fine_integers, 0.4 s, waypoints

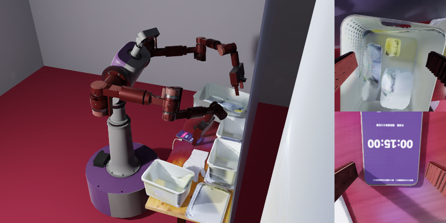R 561 -66 18, -27 9 -96, 30 95 0, 92. L 757 266 216, 25 -5 -97, -18 -98 1, 92. Base. Head -19 51. Camera 822 -1641 1311, -23 79 -56, 96 28 0
56069,-6608,1767,-4375,-28183,-700,9167,75734,26618,21556,30734,-2716,4018,9200,0,0,0,-3232,8843

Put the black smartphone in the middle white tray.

55927,-6520,1554,-4359,-28188,-710,3202,75755,26673,21651,30699,-2709,4073,9200,0,-3,-4,-3200,8848
